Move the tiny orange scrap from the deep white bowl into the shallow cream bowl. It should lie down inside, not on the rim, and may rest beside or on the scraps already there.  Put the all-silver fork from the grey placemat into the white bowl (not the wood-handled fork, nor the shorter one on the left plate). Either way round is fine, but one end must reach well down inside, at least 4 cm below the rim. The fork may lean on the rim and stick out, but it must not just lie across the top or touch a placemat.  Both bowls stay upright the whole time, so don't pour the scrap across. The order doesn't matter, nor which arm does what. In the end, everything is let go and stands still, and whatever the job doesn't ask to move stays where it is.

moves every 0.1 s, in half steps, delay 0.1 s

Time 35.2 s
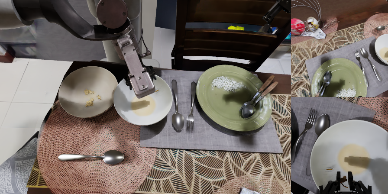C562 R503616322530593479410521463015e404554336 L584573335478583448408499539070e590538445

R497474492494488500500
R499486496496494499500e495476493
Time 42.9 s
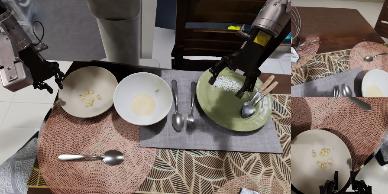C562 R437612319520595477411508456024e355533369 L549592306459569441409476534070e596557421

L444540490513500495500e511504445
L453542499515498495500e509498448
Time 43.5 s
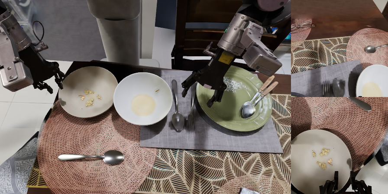C562 R437612319520595477411508456024e355533369 L537606307467582453406478527070e599557406

L504540524515498482500e506484468
L509536526515498482500e505484473
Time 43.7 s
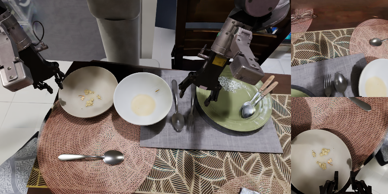C562 R437612319520595477411508456024e355533369 L537612310474588459404483524070e600555401

L516532528515498482500e505484477
L517526526513498483500e504486482
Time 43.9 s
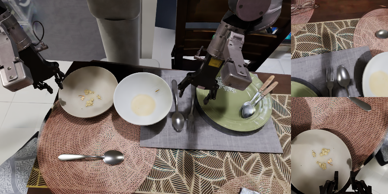C562 R437612319520595477411508456024e355533369 L539616313481591464403488522070e601553399

L519522523510498486500e503488484
L515516518509500489500e502488489
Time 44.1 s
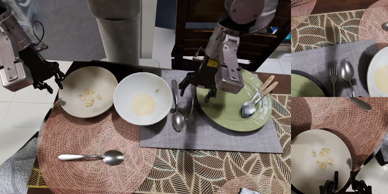C562 R437612319520595477411508456024e355533369 L541618316486594467402493521070e601552398

L513512514507500491500e503492490
L508504506502500495500e501496496
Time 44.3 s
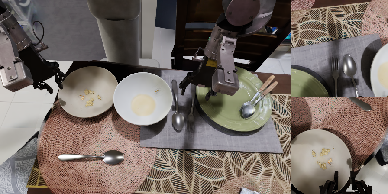C562 R437612319520595477411508456024e355533369 L542619318489595470402496521070e601551397

L503502503e500498500
hold
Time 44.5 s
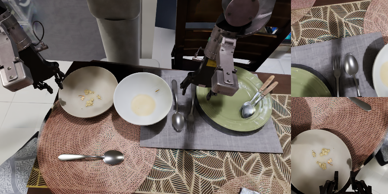C562 R437612319520595477411508456024e355533369 L543619318490595470402496521070e601551396

hold
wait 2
L501508497499500498460
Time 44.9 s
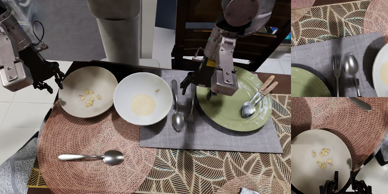C562 R437612319520595477411508456024e355533369 L543619318490595470402496521070e601551396

L501516496499500498460
L497524492500500500464
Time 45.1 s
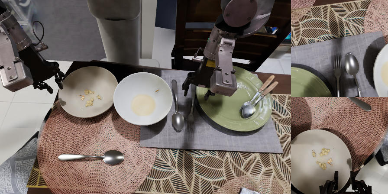C562 R437612319520595477411508456024e355533369 L543620318491595470402497521049e601552396

L499528492499500498483
L499526492499500498493e497506492
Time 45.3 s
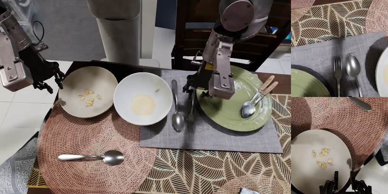C562 R437612319520595477411508456024e355533369 L543624316492595469402498521024e600554396

L497526492e499502490
L502526489497500499500
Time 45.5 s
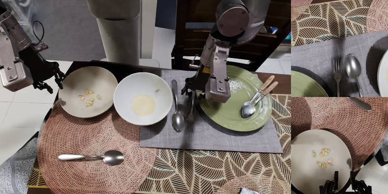C562 R437612319520595477411508456024e355533369 L543626316492595469402499521023e600555395

L499526490
L498528494500500500500
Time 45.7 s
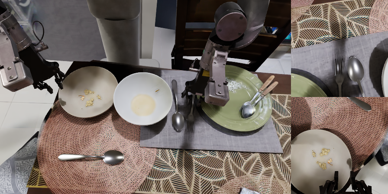C562 R437612319520595477411508456024e355533369 L543629314493594468402499521023e599556395

L497530492
L496526495
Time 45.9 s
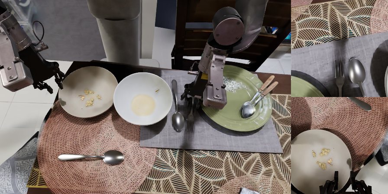C562 R437612319520595477411508456024e355533369 L543631314493594468402500521023e598558394

L497520497e498500488
L498516494e500496487
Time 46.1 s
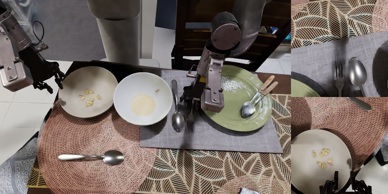C562 R437612319520595477411508456024e355533369 L542634313492595468402499521023e598559394

L502508495499502498477
L501502497499500498477
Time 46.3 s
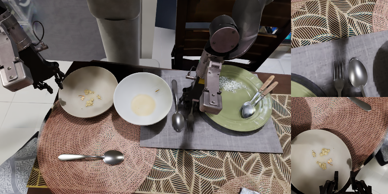C562 R437612319520595477411508456024e355533369 L543635313493595468402500521012e598559393

L498502501500500500488
L497500499500500500495
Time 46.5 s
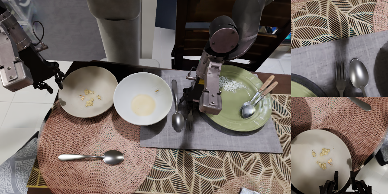C562 R437612319520595477411508456024e355533369 L543635313493595468402500521005e598559393

L498500501500500500495
L498500501500500500495
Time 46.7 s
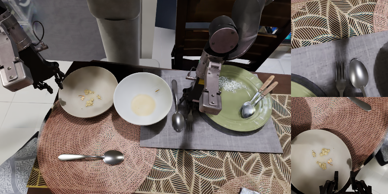C562 R437612319520595477411508456024e355533369 L543635313494595468402500521005e598559393

hold
L498500501501498502495
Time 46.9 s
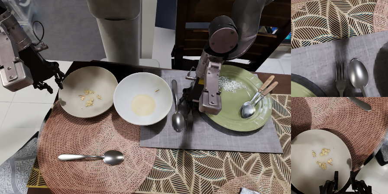C562 R437612319520595477411508456024e355533369 L543635313494595468402501521005e598559393

L498498501501494502495
L497496499500490500495
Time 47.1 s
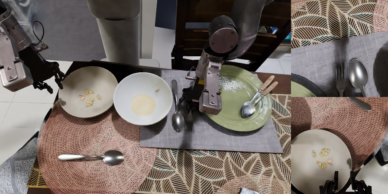C562 R437612319520595477411508456024e355533369 L542635313494595468402500520005e598559393

L497486499500490500495
L495474498498492501495
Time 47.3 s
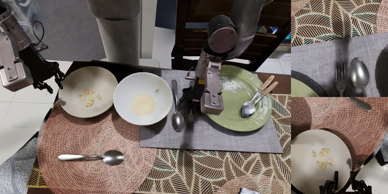C562 R437612319520595477411508456024e355533369 L542634313495595469401500516005e597560393

L495446493
L497424492500498500495e513464483
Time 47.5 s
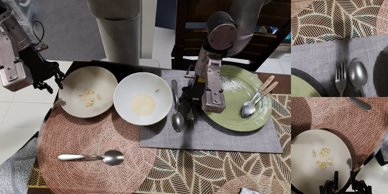C562 R437612319520595477411508456024e355533369 L542631314496595469401500513005e598559392

L499412485e513458476
L500410483499502498495
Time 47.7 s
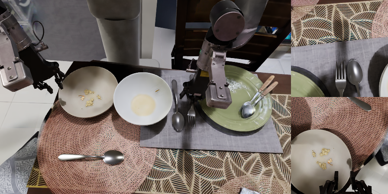C562 R437612319520595477411508456024e355533369 L541623313495595470401499512005e599556390

L498432488
L498452488
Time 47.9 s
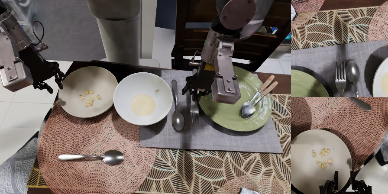C562 R437612319520595477411508456024e355533369 L541616313496595471401500513005e600553388

L500476494e506474492
L500490494e506478494
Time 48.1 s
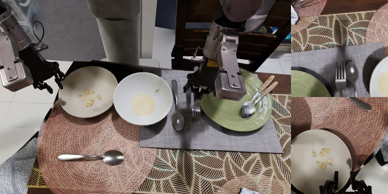C562 R437612319520595477411508456024e355533369 L541612312495595470401500513005e600551388

L503498497
hold
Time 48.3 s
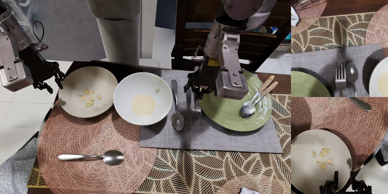C562 R437612319520595477411508456024e355533369 L541611312496595470401500514005e600549387

hold
hold
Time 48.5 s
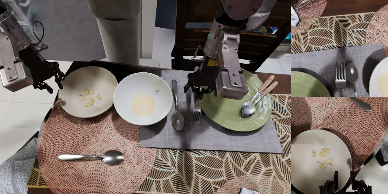C562 R437612319520595477411508456024e355533369 L541611312496595470401500514005e600549387

L495498498500502500495e499500498
L482500496499506504495e497502492
L459500493499512509495e494504483
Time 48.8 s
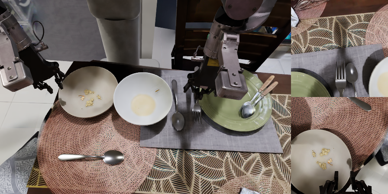C562 R437612319520595477411508456024e355533369 L539611311494595469401499515005e600549386

L440500491499518509495e490506472
L423498491498524511495e486506460
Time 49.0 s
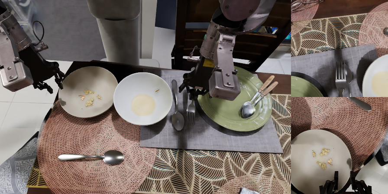C562 R437612319520595477411508456024e355533369 L535611311490595470402496519005e600549385

L408494492498530513495e484502455
L404492497500534511495e481496445
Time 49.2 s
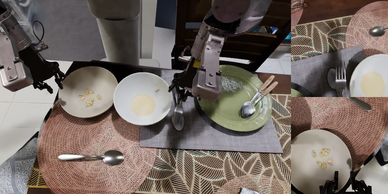C562 R437612319520595477411508456024e355533369 L524611310481594471406491531005e598550379

L401490502499538509495e479490440
L404492510498540507495e476480436
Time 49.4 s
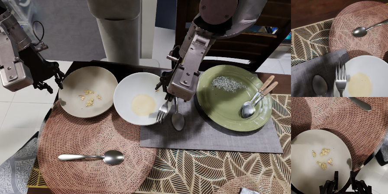C562 R437612319520595477411508456024e355533369 L514610311474593474411487544005e596549373

L414494515499542503495e474470433
L429496522501544496495e472460431
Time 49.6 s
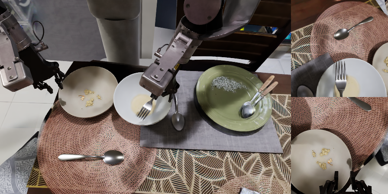C562 R437612319520595477411508456024e355533369 L504610313468592478419486557005e593546367

L447500525501542491495e469450435
L465504523502540487495e469442441
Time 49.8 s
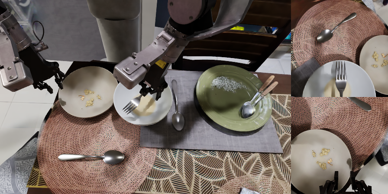C562 R437612319520595477411508456024e355533369 L500610315468593483426486566005e591543362

L488506521502536480495e469436447
L508506516501532478495e470432455
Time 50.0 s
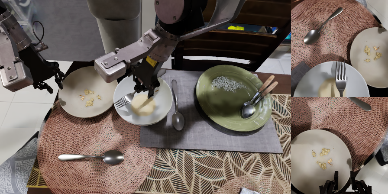C562 R437612319520595477411508456024e355533369 L497611319472595489438490578005e587535355

L523508511503526478495e472430467
L535506505502520476495e474434473
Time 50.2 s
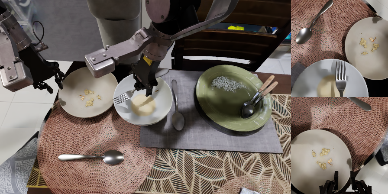C562 R437612319520595477411508456024e355533369 L498612320476597492444492582005e585530352

L540502499500516477495e476440481
L539500495500512481495e481450488
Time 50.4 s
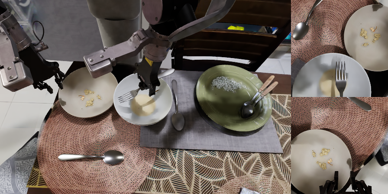C562 R437612319520595477411508456024e355533369 L501613321484599495449496586005e583524350

L532500495501508485495e487462494
L522500497501504491495e492478496
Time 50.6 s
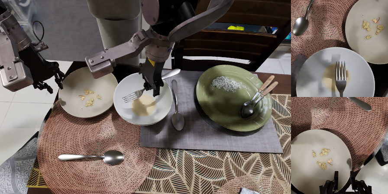C562 R437612319520595477411508456024e355533369 L506613321491599496452499588005e581519349

L509498497e497490499
hold
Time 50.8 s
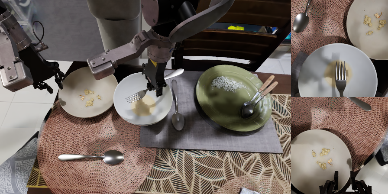C562 R437612319520595477411508456024e355533369 L507613320492600496453499588005e580518348

hold
hold
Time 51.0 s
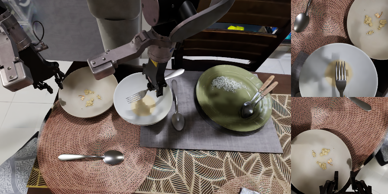C562 R437612319520595477411508456024e355533369 L507613320492600496453500588005e580517348

hold
L502510499504500492495
L502518499509500484495
L499520498509500482495e438464460
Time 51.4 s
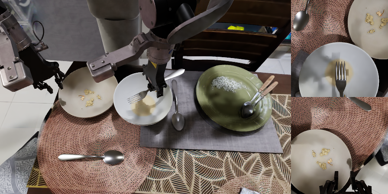C562 R437612319520595477411508456024e355533369 L507614320497600499453499588005e576516345

L499514498504502488495e448458473
L504508494504502488495
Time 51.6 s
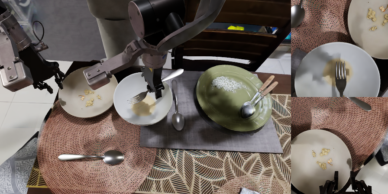C562 R437612319520595477411508456024e355533369 L507616321502600502453499588005e571513342

L504512494506500487495
L501514497506500487495e446472479
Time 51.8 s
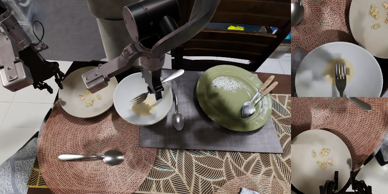C562 R437612319520595477411508456024e355533369 L508617320506600504453500588005e566511340

L500514500507500489495e443466482
L504508494504500488495
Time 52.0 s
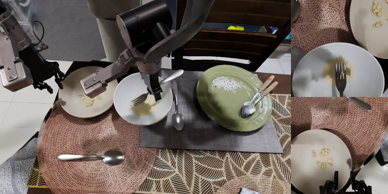C562 R437612319520595477411508456024e355533369 L507618320509599506453499588005e563509339

L503508497503500490495
L502506499
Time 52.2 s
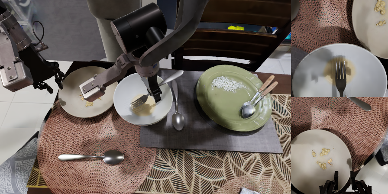C562 R437612319520595477411508456024e355533369 L508619320514599508453500588005e558507337

L500508500e478484497
L501508502e476482498
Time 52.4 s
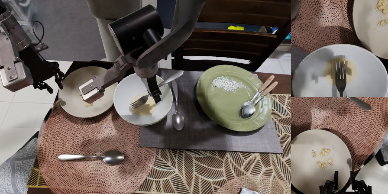C562 R437612319520595477411508456024e355533369 L508620320514599508453499588005e557507337

L503506497
L501506497
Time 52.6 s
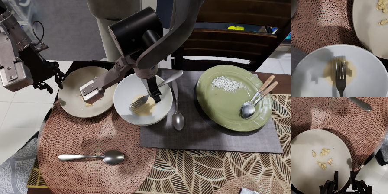C562 R437612319520595477411508456024e355533369 L508620320515599508453500588005e555505337

L498506501
L498508501502500499495
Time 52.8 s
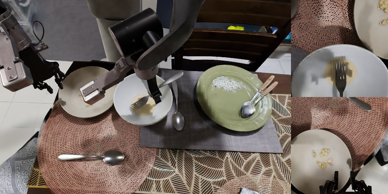C562 R437612319520595477411508456024e355533369 L508621320515599508453500588005e554505337

L499508503e486498496
L501508502e486496496
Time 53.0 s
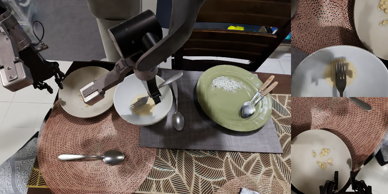C562 R437612319520595477411508456024e355533369 L508622320515598509453499588005e553505336

L502506499
L499504498
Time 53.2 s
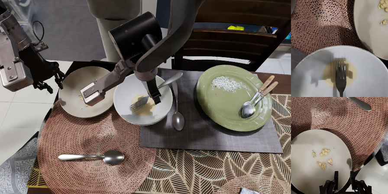C562 R437612319520595477411508456024e355533369 L508622320515598509453499588005e553505336

L497506499
L498508501501500497495
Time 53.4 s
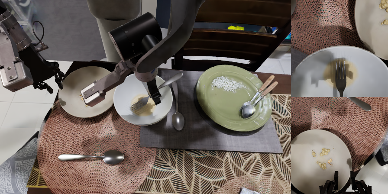C562 R437612319520595477411508456024e355533369 L508623320515598509453499588005e552505336

L501508502
L501506502
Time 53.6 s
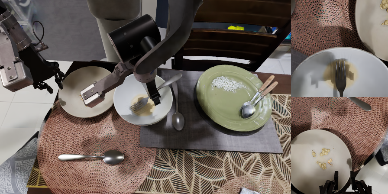C562 R437612319520595477411508456024e355533369 L508623319516598509453499588005e551505336

L501504502
hold
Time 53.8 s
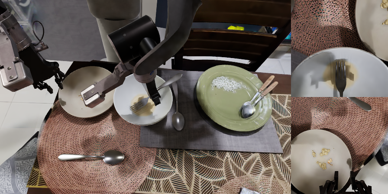C562 R437612319520595477411508456024e355533369 L508624320516598509453499588005e551506336

hold
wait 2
L498500501500500500518
